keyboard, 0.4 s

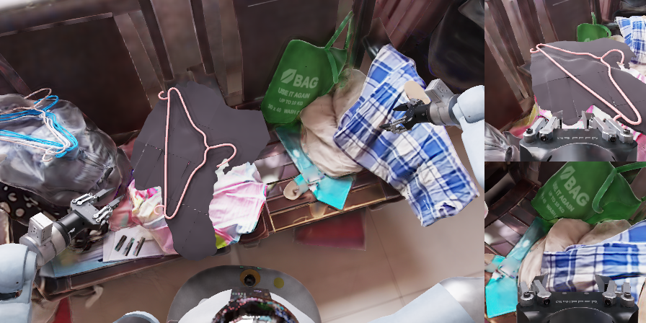R 440 1036 464, -34 89 30, 63 -2 77, 72. L -324 947 212, 48 59 65, 81 0 -59, 30. Camera 1319, 0 95 30, 100 0 0

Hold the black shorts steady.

R> a44 f27 s27 k1 q14 l1 z6 L> d30 r7 w49 k1 q2 j1 x1
